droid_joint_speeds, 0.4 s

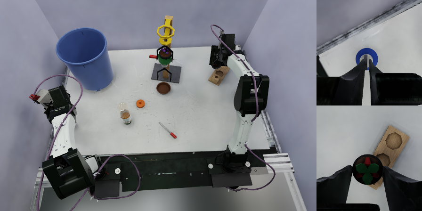R joints -2 122 99 -24 4 5, 550 -333 111, 68 -10 -72, -14 -99 0, 57. L joints 20 66 44 -26 -29 -29, 249 475 143, 36 68 -64, 88 -48 -1, 6. Camera -158 35 957, 47 -2 -88, -5 -100 0

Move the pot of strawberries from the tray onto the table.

[0.22, -0.25, -0.31, 0.00, 0.20, 0.22, 0.82, 0.00, 0.00, 0.00, 0.00, 0.00, 0.00, 1.00]
